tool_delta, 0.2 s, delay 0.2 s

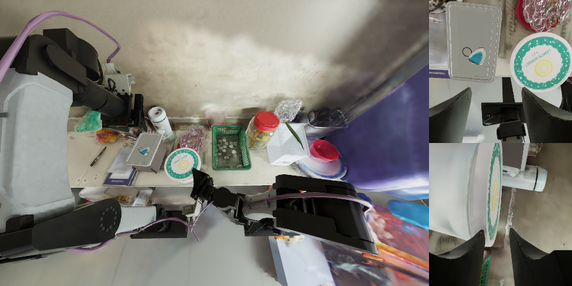R -82 508 174, -84 16 52, -14 -99 8, 29. L -267 316 266, 0 89 45, 100 -1 1, 59. Camera 626, 1 84 55, 100 -1 0

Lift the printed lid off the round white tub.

R497505506499499500471 L504500496501501498501
